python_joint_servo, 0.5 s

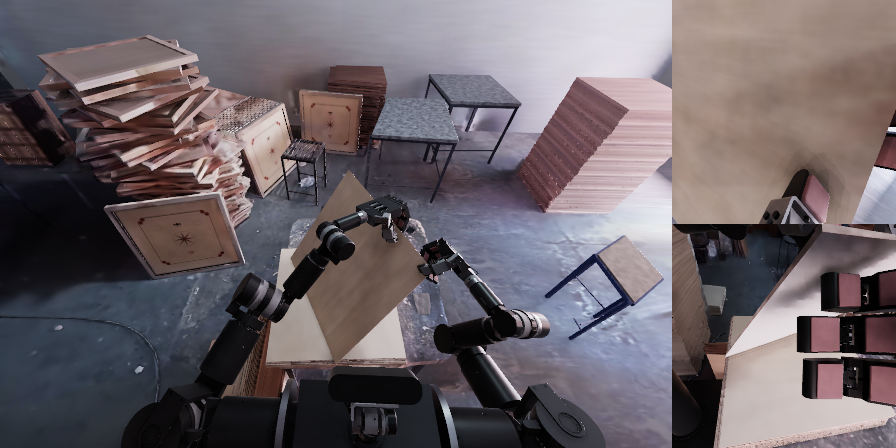R joints 160 -101 -71 -122 5 116 26, 470 -209 547, 40 90 18, 55 -8 -83, 8, tips -20 93 160, -22 105 135, -39 117 105, -36 137 82. L joints -16 114 123 29 117 41 -4, 612 -150 551, -43 -88 -19, -81 28 52, 14, tips -25 -100 152, -22 -120 139, -29 -139 114, -31 -157 88. Camera -63 69 1344, 67 2 -74, 4 -100 1
right.servo_j([2.791, -1.766, -1.233, -2.136, 0.093, 2.031, 0.445])
right.gripper.move(0.008)
right.move_thumb(-0.020, 0.093, 0.160)
right.move_index(-0.022, 0.105, 0.135)
right.move_middle(-0.039, 0.117, 0.105)
right.move_ring(-0.036, 0.137, 0.082)
left.servo_j([-0.281, 1.989, 2.154, 0.507, 2.037, 0.713, -0.076])
left.gripper.move(0.014)
left.move_thumb(-0.025, -0.100, 0.152)
left.move_index(-0.022, -0.120, 0.139)
left.move_middle(-0.029, -0.139, 0.114)
left.move_ring(-0.031, -0.157, 0.088)

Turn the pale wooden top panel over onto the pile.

right.servo_j([2.788, -1.711, -1.233, -2.134, 0.150, 2.086, 0.481])
right.gripper.move(0.007)
right.move_index(-0.023, 0.104, 0.134)
right.move_ring(-0.036, 0.138, 0.082)
left.servo_j([-0.294, 1.992, 2.274, 0.500, 1.942, 0.675, -0.102])
left.gripper.move(0.012)
left.move_middle(-0.029, -0.138, 0.113)
